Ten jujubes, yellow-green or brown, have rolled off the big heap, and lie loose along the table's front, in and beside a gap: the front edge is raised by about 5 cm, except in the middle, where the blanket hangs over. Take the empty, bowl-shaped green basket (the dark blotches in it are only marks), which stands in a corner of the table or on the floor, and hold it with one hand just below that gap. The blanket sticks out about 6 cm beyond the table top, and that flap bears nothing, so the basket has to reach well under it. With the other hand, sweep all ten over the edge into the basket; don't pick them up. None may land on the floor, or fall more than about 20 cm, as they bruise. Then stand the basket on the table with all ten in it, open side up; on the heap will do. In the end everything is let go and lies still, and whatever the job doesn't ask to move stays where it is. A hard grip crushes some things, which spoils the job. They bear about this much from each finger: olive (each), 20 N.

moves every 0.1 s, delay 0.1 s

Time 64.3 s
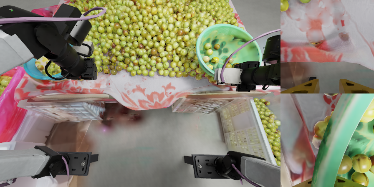C566 R592610319504587549500451587008 L451598312498597525600502500018

R498516483490499501492
R498515483490499500492
R498515483490499500492
R498515483490499500492
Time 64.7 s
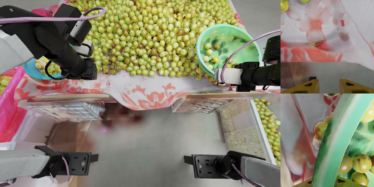C566 R592610319503587549500451587008 L451598312498597525600502500018

R498515483490499500492
R498515483490499500492
R498515483490499500492
R498515483490499500492
R498515483490499500492
R498515483490499500492
R500500500500500500492
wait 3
R503493497
R506485497
R517475495499502498492
R527466492498504497492
R538468490498507494492
R545473491498510492492
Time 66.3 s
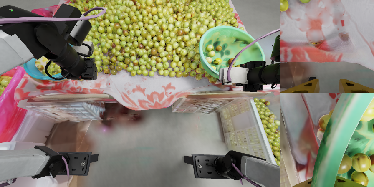C566 R596607316504590544502456590008 L451598312498597525600502500018

R540477496501509492492
R543481498501510490492
R543482501503509490492
R539484503504509491493
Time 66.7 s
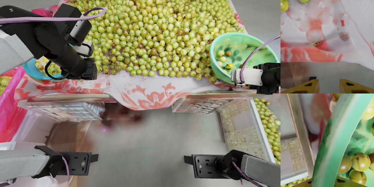C566 R606606312510592537507463592008 L451598312498597525600502500018

R531494504505507492493
R523502504504506493493
R519508504504505494493
R516508503503505495493
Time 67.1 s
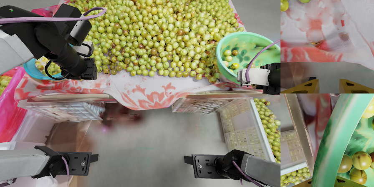C566 R612607313515591539508459591008 L451598312498597525600502500018

R513509499501505496493
R510507496500504497493
R508505494500504497493
R507503493499504497493
